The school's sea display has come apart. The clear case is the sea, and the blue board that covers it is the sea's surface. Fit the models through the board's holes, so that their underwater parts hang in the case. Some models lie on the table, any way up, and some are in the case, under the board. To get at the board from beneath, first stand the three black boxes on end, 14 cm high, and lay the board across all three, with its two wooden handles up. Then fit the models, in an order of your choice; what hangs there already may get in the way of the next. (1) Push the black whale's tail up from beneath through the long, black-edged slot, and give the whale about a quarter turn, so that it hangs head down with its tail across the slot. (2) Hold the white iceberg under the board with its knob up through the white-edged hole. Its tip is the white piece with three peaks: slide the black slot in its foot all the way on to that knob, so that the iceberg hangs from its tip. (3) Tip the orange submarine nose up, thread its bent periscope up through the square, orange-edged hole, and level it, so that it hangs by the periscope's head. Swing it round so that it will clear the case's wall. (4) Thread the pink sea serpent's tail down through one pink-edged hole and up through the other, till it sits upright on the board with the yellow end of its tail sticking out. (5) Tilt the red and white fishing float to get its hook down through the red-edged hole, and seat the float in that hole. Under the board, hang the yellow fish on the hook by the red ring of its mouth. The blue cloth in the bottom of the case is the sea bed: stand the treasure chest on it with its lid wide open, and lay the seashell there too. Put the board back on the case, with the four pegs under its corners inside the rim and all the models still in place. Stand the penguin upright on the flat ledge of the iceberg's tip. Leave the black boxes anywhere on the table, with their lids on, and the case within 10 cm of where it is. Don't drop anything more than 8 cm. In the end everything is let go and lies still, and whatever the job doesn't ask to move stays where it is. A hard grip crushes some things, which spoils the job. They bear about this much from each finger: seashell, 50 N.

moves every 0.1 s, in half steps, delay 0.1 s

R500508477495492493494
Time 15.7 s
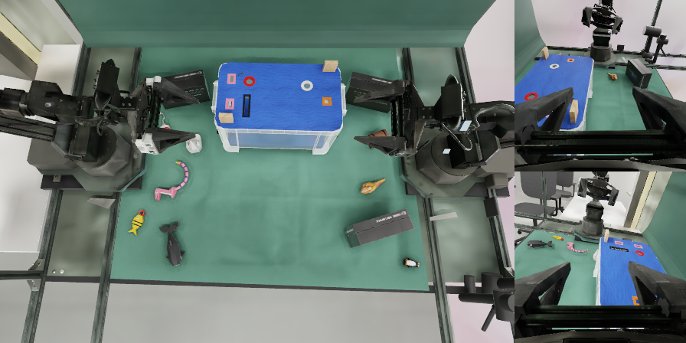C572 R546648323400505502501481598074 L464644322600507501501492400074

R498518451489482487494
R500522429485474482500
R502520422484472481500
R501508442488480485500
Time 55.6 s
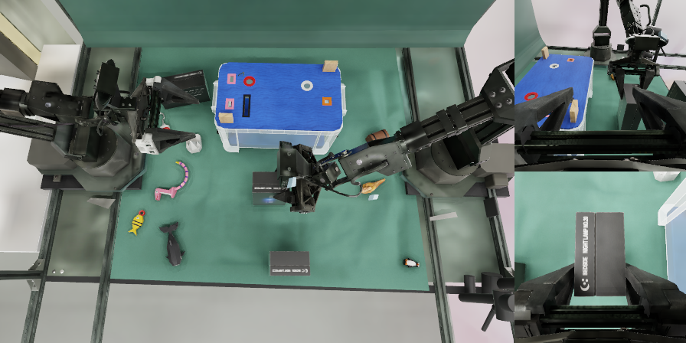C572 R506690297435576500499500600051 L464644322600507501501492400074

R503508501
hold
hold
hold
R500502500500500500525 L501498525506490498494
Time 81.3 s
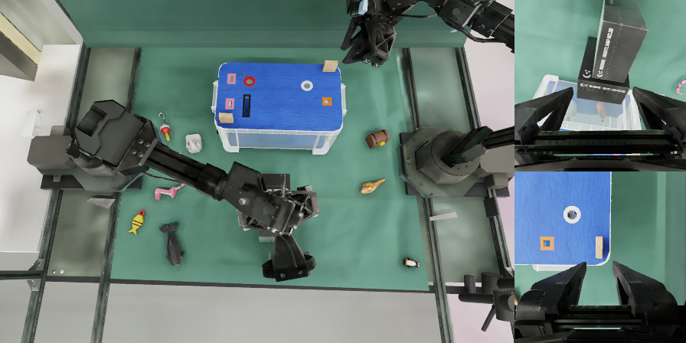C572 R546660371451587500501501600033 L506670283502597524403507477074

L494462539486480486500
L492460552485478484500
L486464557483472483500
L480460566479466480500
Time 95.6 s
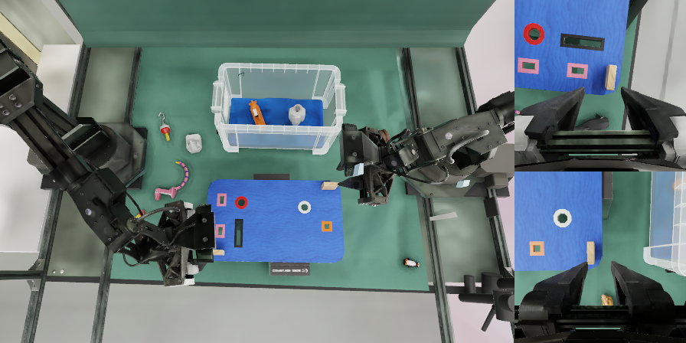C572 R543665298452588501500499600030 L469669259546589500516491402045

R529446525498502501500 L468496500488484507500
R538446531500502500500 L466502500488482507500
R543442535499504498500 L464504501488482507500
R548442535 L463506504487482510500
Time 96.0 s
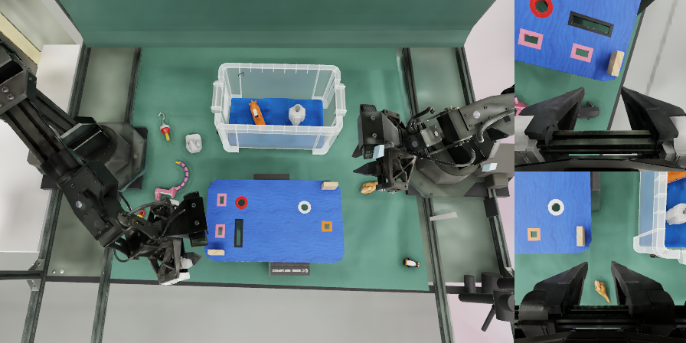C572 R550658304454589502502498600030 L465669260542591498529485406045

R554446535499502498500 L463506504487480510500
R553448531 L465506505488480509500
R556452530499500496500 L465508503488480509500
R562454527 L465510503488478509500
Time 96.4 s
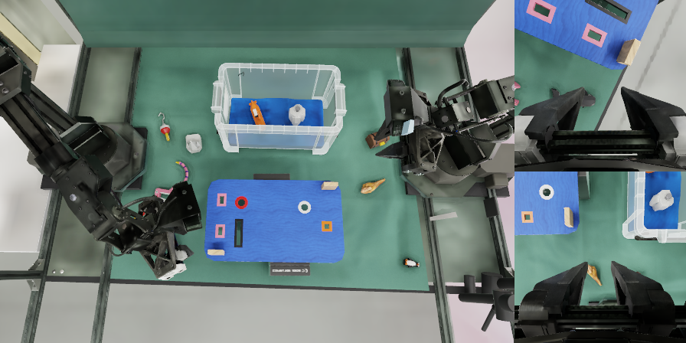C572 R560650310456590502502498600030 L459671262538593497544479413045

R559458526497498497500 L466508500488480509500
R559460520 L464512501489476511500
R561464519499498496500 L460516503486472514500
R540474510 L460522501487468516500
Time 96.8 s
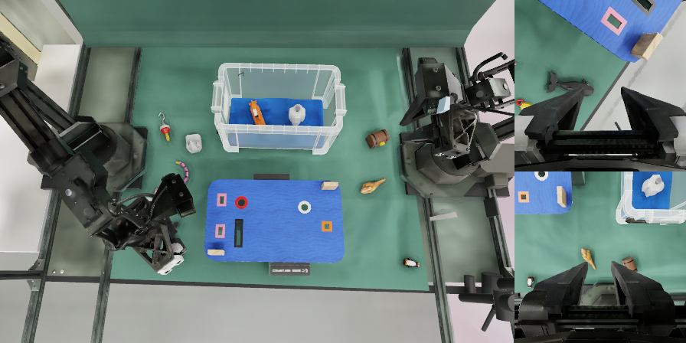C572 R571643314458591501500499600030 L454673263533594496560476424045

R516486502 L461524500489466515500
R500492500 L465526498491466514500
R495496498 L466526496491468514500
R495494498 L468528495491466516500
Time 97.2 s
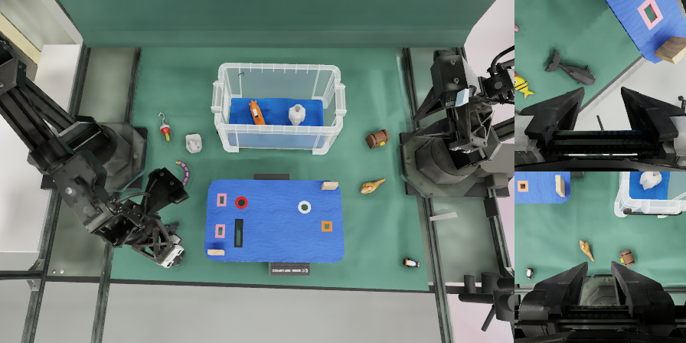C572 R574642315459591501500499600030 L449677264526597495578476442045

R495494498 L473530496493466516500
R496496500 L476534492496464517500
R497500499 L477540492498464516500
L479544489499466515500
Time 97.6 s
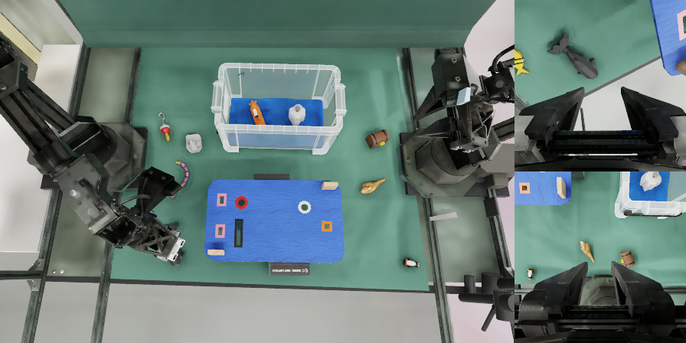C572 R573641315458591500500499600030 L446681263519598496592481465045

L480544488499466515500
L482544488499466515500
L485546489502464516500
L485546489504462516500
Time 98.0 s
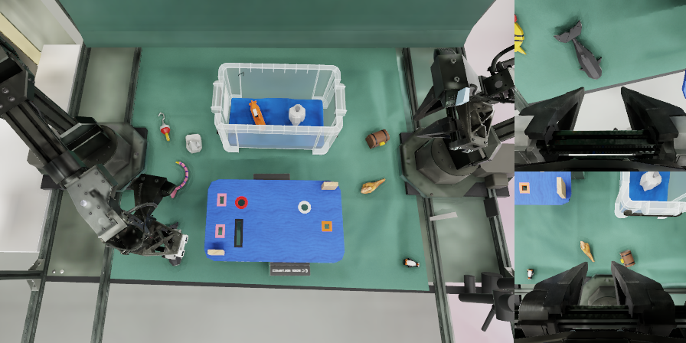C572 R573641315458591501500499600030 L444688262512599499599488489045

L487546488503464514500
L489528487502478510500
L490524487501482508500
L490522487501480508500
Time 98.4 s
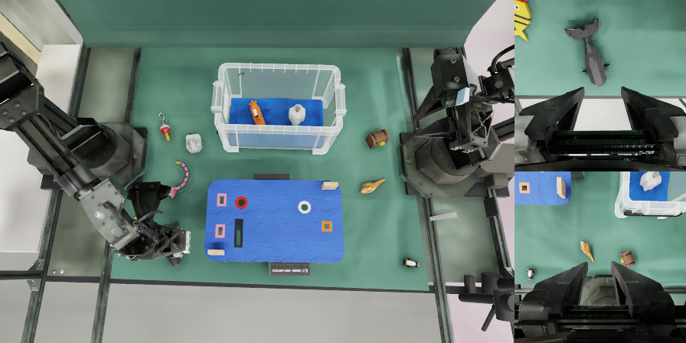C572 R573641315458591501500499600030 L443694261505600502600494508045

L490522487500480506500
L493516488500486506500
L493514488501488504500
L493514488502486506500
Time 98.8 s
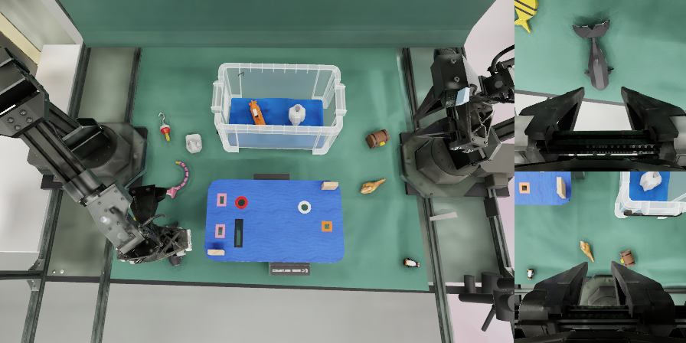C572 R573641315458591501500499600030 L442697261502600503598497520045

L493514488502486506500
L491516488502486506500
L493512488501490504500
L496504489
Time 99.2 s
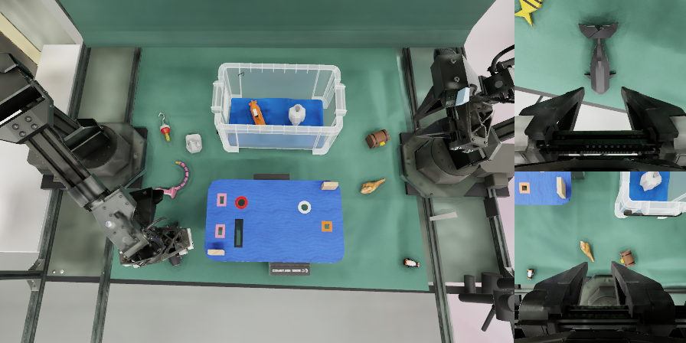C572 R573641315458591501500499600030 L441700261500600505596499529045

L496500489
L496500491
L496500489
L495500491
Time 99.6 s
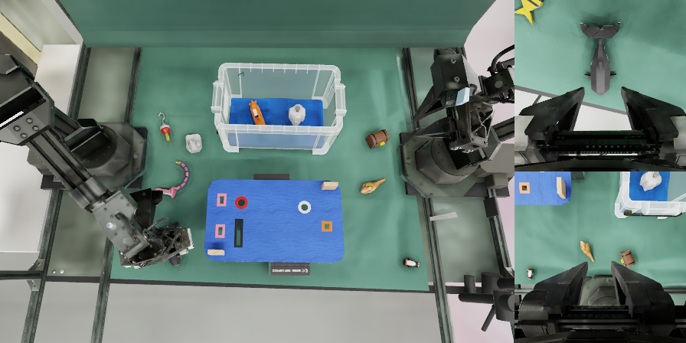C572 R573641315458591501500499600030 L441700260499600505596499530045

L495500493
L499500496
hold
hold
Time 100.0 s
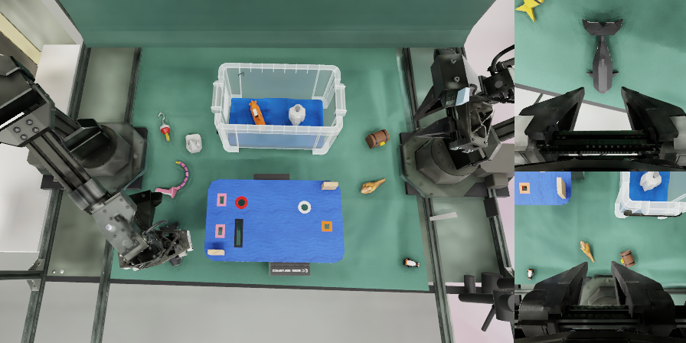C572 R573641315458591500500499600030 L441700259499600505596500529045

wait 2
L498520501501500502500
L501540502503500503500
L499536503
L496536506
L495536508
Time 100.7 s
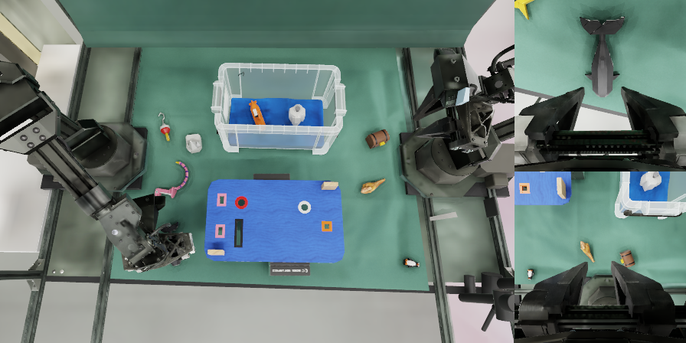C572 R573641315458591500500499600030 L441705258498600505596500529045

L495538510503502503500
L494530511
L494526511
L494524511
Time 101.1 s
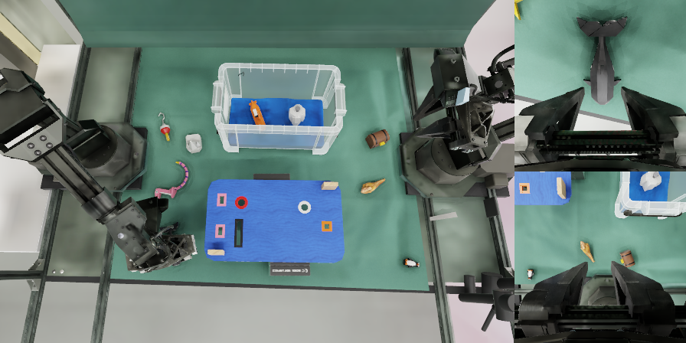C572 R573641315458591500500499600030 L441710258498600506596500529045

L492524514
L492524514
L492524514
L494522513
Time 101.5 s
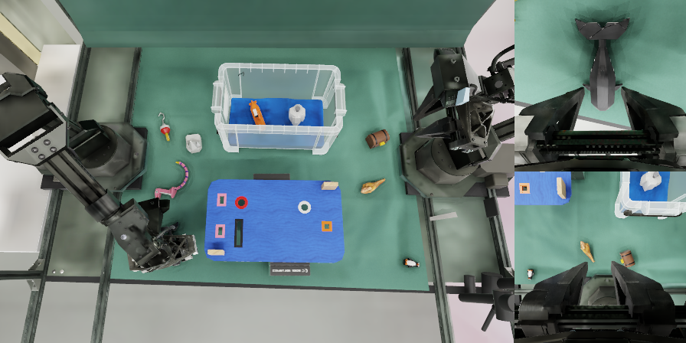C572 R573641315458591500500499600030 L441712258498600506596500529045

L494516511
L494510513
L494506511
L494506513
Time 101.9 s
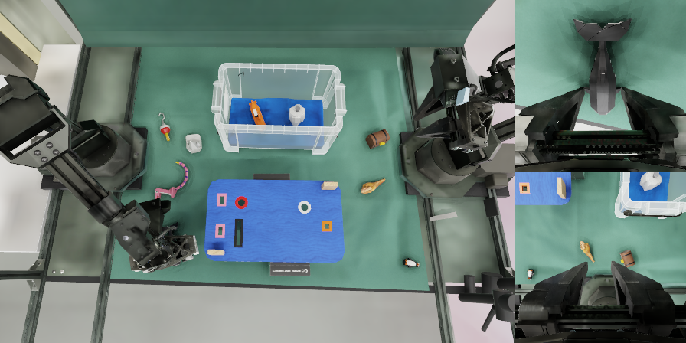C572 R573641315458591500500499600030 L441713258498600506596500529045

L494506513
L494506511
L495504508
L498502507
hold
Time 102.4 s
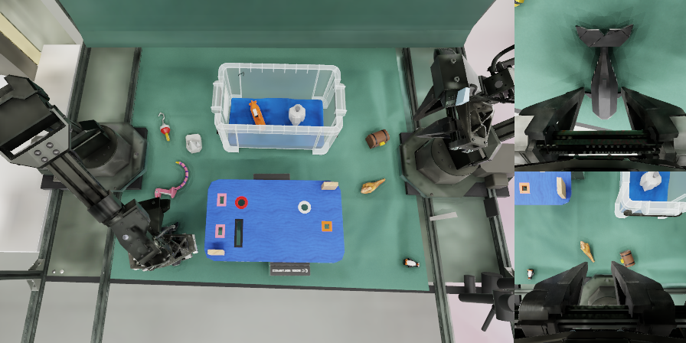C572 R573641315458591500500499600030 L440714260497600507596501528045

hold
hold
hold
L502500499500498500460
L502498499500498500460
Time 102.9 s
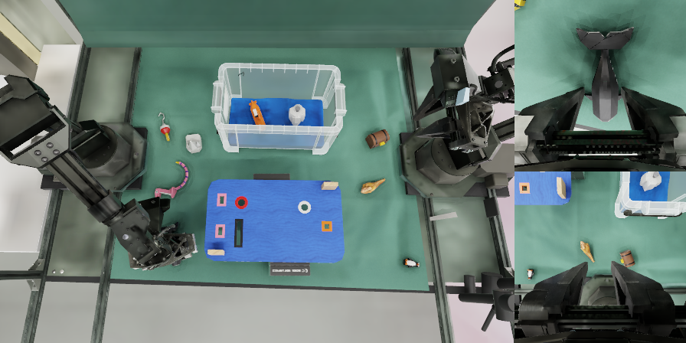C572 R573641315458591500500499600030 L440714260497600507596501528030

L502498499500498500470
L502500499500498500472
L502500499500500500472
L502500499500500500472
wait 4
L501476497
L501454497
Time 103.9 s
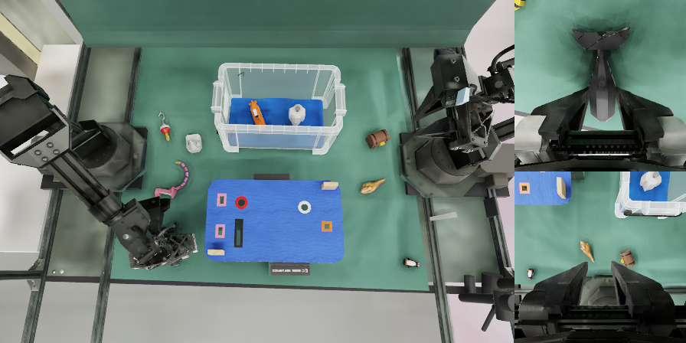C572 R573641315458591500500499600030 L440714260496600508596501528029

L507438502502508489490
L512438508507518480490
L514452509511526474490
L513466506513532472490
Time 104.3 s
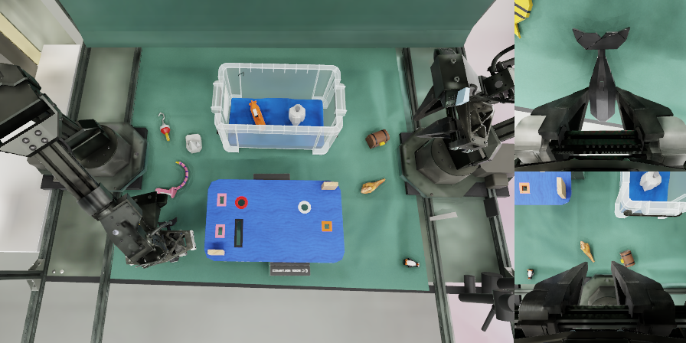C572 R573641315458591500500499600030 L443704263508599513598490518029

L510476505515534473490
L508480505516534475490
L506484504519534478490
L506484504519534478490
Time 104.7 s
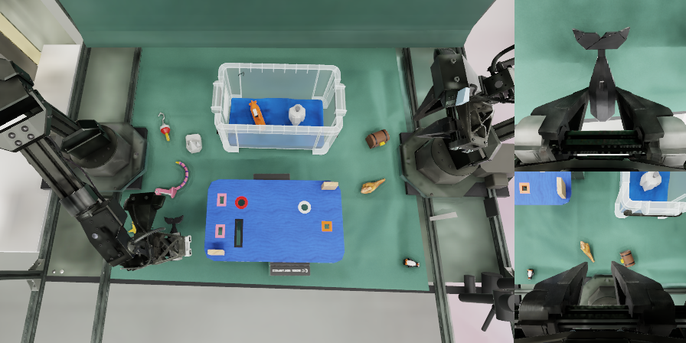C572 R573641315458591500500499600030 L445701263524595518597476501029

L507484502522536479490
L506484500524534480490
L505482496524534480490
L506482493527536481490
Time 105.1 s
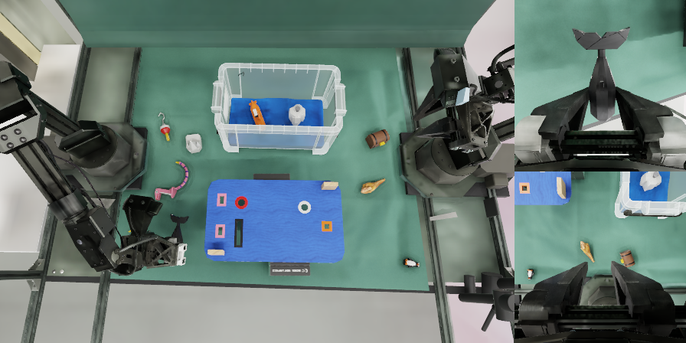C572 R573641315458591500500499600030 L447698263541588525590464476029

L506482489527536481490
L508480486526534479490
L508478482526534479490
L508474477526534479490
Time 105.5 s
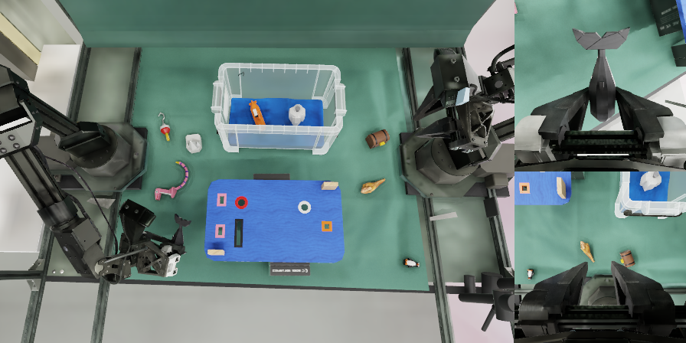C572 R573641315458591500500499600030 L449695262554579528581460457029

L506470472526534477490
L507468467525534475490
L507464463527534475490
L507464463527532475490
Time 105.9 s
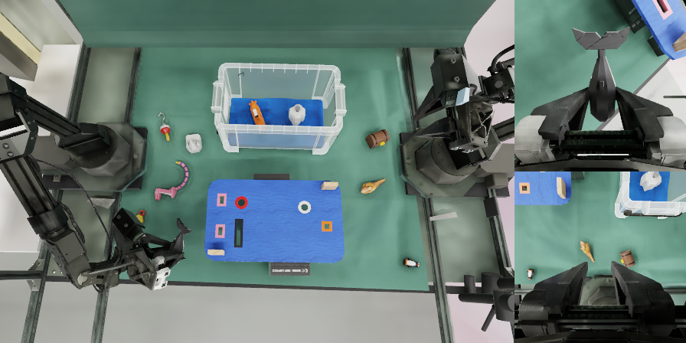C572 R573641315458591500500499600030 L450690258569567528566458438029

L508464460526532473490
L508464458526532473490
L509462456525530471490
L511462455523528472490
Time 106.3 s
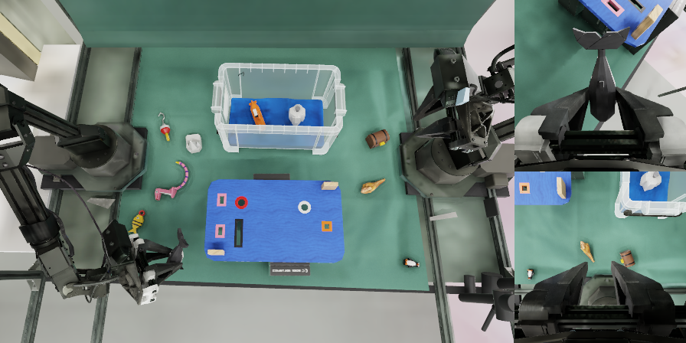C572 R573641315458591500500499600030 L452684253582551525548460422029

L514462454525528471490
L514462452524528469490
L518466452526526468490
L520470452526526468490
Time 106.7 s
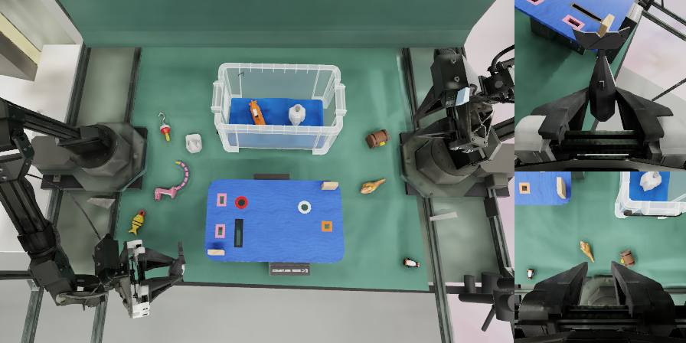C572 R573641315458591500500499600030 L456679246594531517527467409029

L529476452529524470490
L537482456529522470490
L551494465532518471490
L568502476532514473490
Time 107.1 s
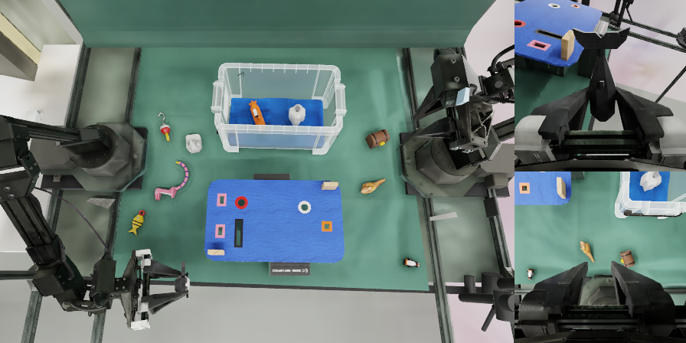C572 R573641315458591500500499600030 L461677239599514509512479403029

L571510485532510477490
L563512491527510481490
L550512489522508485490
L532504490515506488490
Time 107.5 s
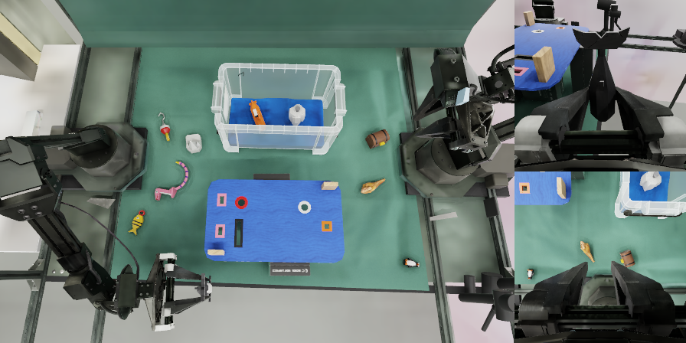C572 R573641315458591500500499600030 L472681238600502506506495400029

L524504491513506490490
L521502492512506491490
L521502494510504494490
L519500495508504493490
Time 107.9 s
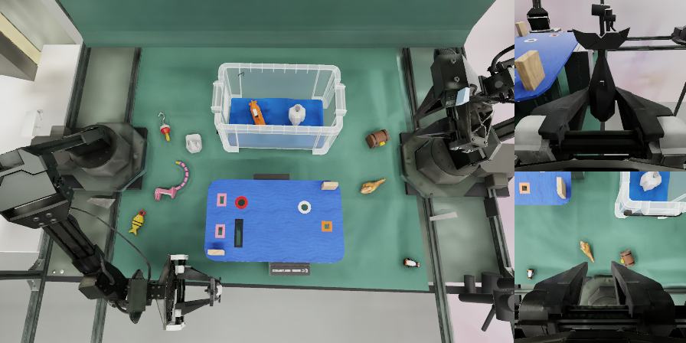C572 R573641315458591500500499600030 L477683237600498503503503400029

L518500495506504493490
L516500496507504495490
L516500496507502495490
L513498495507502495490
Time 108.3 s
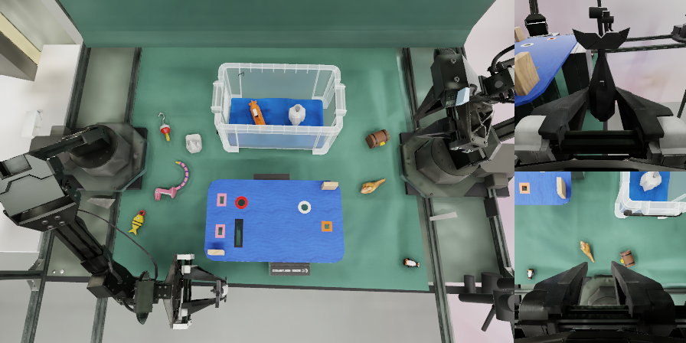C572 R573641315458591500500499600030 L479685237600496502502507400029

L509496495502502495490
L504492494
L502490495
L502490495
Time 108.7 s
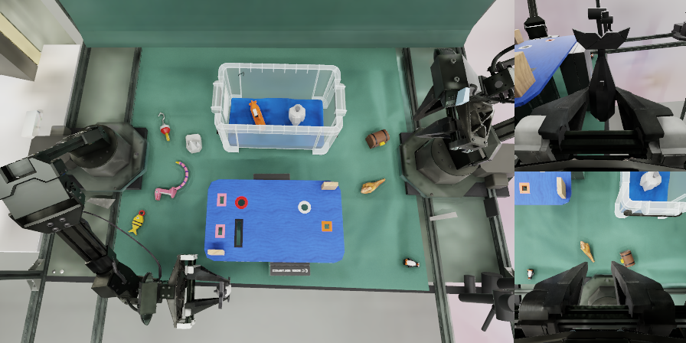C572 R573641315458591500500499600030 L480685237600495501501509400029

L501490497
L501490497
L501492497
L502494499
L500496500
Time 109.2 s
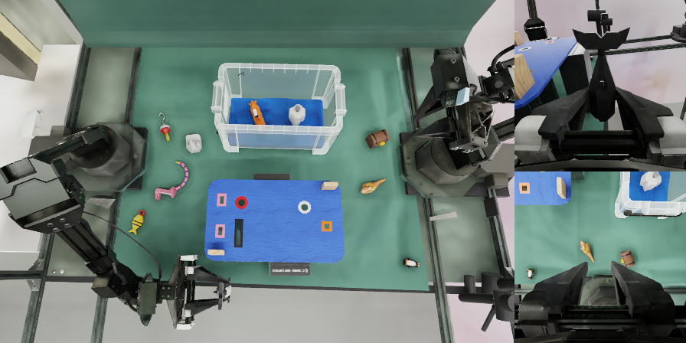C572 R573641315458591500500499600030 L480685237600494501501509400029

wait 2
L499514498
L501530497
L499550498
L499556498501500497490
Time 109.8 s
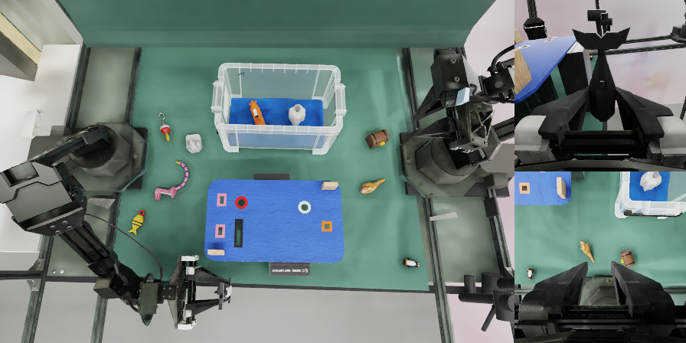C572 R573641315458591500500499600030 L480688237600494501501508400029

L497552499
L497542499
L497536499
L497530499
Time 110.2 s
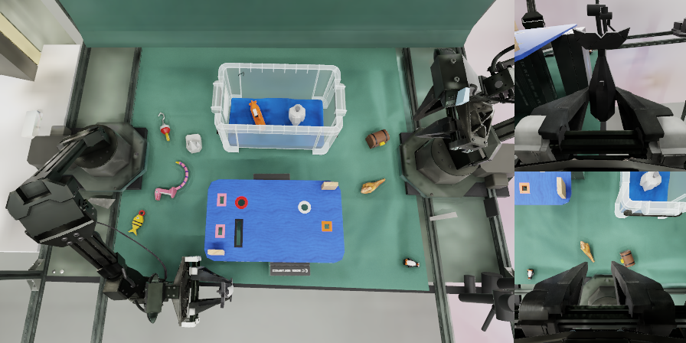C572 R573641315458591500500499600030 L480695237600493501502508400029

L497526499
L496524500
L496522500
L496522500
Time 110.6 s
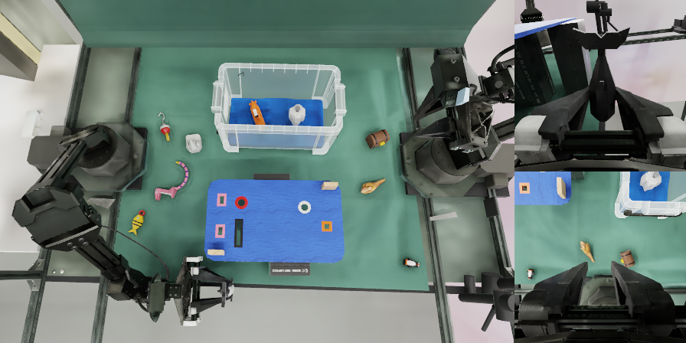C572 R573641315458591500500499600030 L480699237600493501502508400029

L496520500
L496514500
L496510500
L496508500
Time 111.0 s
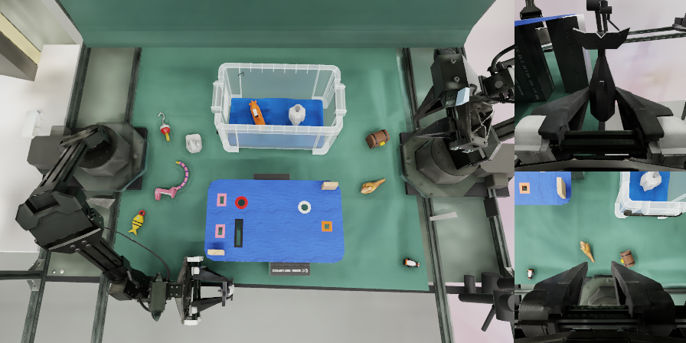C572 R573641315458591500500499600030 L480700237600493501502509400029

L496506500
L496506500
L496506500
L496506500
L497504497
L497502499
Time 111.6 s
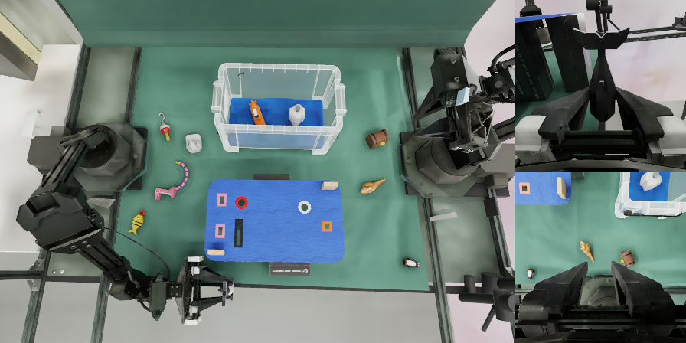C572 R573641315458591500500499600030 L480701237600493501502509400029

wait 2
L504502522
L510502543502500499490
L517500566
L525496582
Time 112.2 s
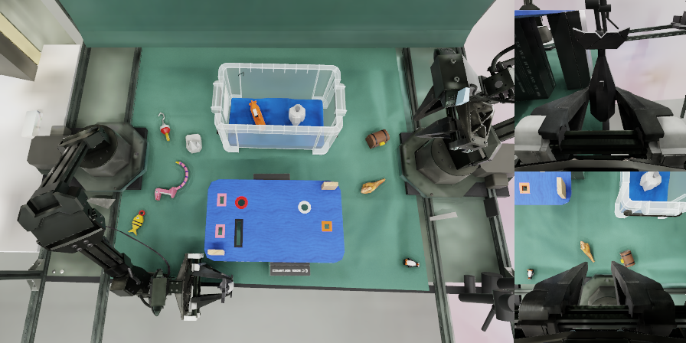C572 R573641315458591500500499600030 L480703241600493499500510400029

L527488586
L524486583
L515488556
L514488553
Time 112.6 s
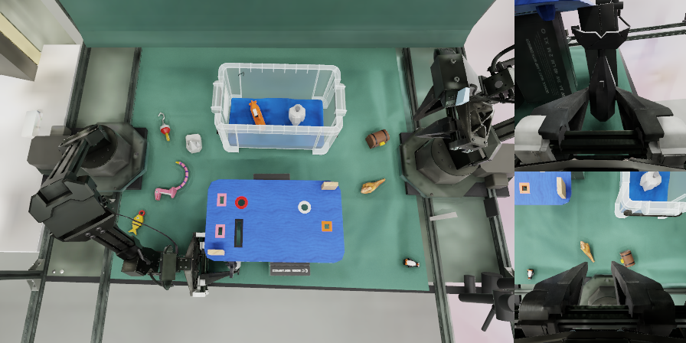C572 R573641315458591500500499600030 L485703254600493500501510400029

L512490549
L514490553
L512490542
L508490538
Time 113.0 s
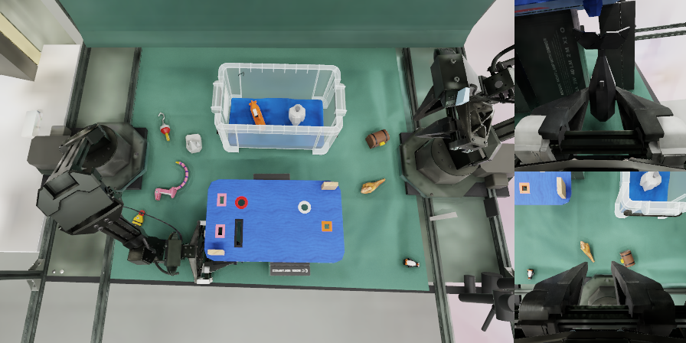C572 R573641315458591500500499600030 L487703260600493500501510400029

L506490532
L506490532
L506492532
L505494528
